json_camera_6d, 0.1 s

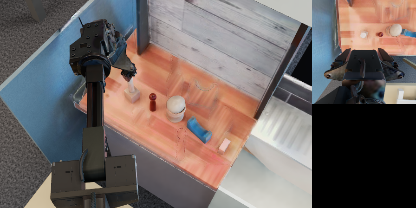R -77 -71 805, 11 25 96, 85 48 -22, 52. Camera 897, 0 -43 -90
{"arm": {"position": [-0.077, -0.071, 0.805], "rotation": [0.519, -0.841, 0.155, 0.847, 0.482, -0.223], "gripper": 0.052}}

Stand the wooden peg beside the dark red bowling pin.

{"arm": {"position": [-0.078, -0.070, 0.803], "rotation": [0.517, -0.842, 0.156, 0.848, 0.478, -0.228], "gripper": 0.053}}
